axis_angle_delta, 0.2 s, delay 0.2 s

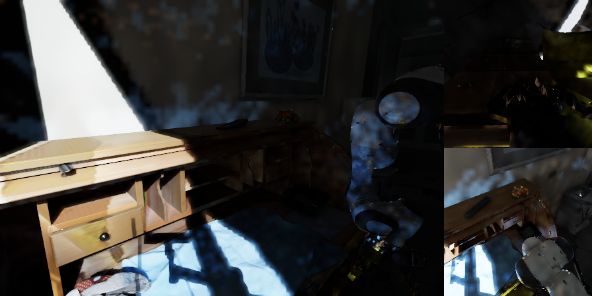R 377 -145 85, 36 0 -93, 1 100 0, 41. Camera 170 671 722, 75 -63 -22, -65 -76 -1

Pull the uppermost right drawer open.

position: -0.1 -0.3 0.0; rotation: -0.23 0.96 -0.17 0.4; gripper: 2.5
